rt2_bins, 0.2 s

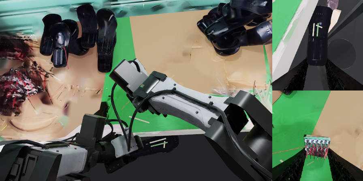R 302 53 37, 42 3 -91, 54 -81 22, 54. L 131 111 -48, 14 -56 -82, -93 -36 9, 43. Camera -5 4 850, 35 10 -93, 4 -100 -9

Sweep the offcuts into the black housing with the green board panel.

0 123 127 127 128 125 129 217 128 128 128 128 128 128 255
